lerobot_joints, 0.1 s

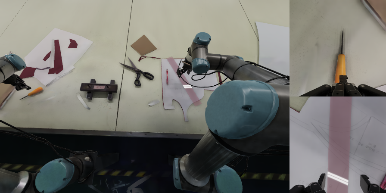R joints 84 -65 100 -125 -90 -30, 610 -280 64, 1 0 -100, -41 91 0, 68. L joints 122 -62 93 -121 -90 85, 464 800 70, 0 0 -100, 79 61 0, 0. Camera 114 -17 782, 40 2 -92, 3 -100 0
{"right_j1.pos": 84.1, "right_j2.pos": -65.3, "right_j3.pos": 100.3, "right_j4.pos": -125.2, "right_j5.pos": -90.1, "right_j6.pos": -30.2, "right_grip.pos": 78, "left_j1.pos": 122.2, "left_j2.pos": -62.1, "left_j3.pos": 93.5, "left_j4.pos": -121.3, "left_j5.pos": -90.0, "left_j6.pos": 84.7, "left_grip.pos": 0}

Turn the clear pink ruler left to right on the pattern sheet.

{"right_j1.pos": 83.2, "right_j2.pos": -65.6, "right_j3.pos": 101.3, "right_j4.pos": -125.8, "right_j5.pos": -90.1, "right_j6.pos": -30.1, "right_grip.pos": 77, "left_j1.pos": 122.2, "left_j2.pos": -62.1, "left_j3.pos": 93.5, "left_j4.pos": -121.3, "left_j5.pos": -90.0, "left_j6.pos": 84.7, "left_grip.pos": 0}
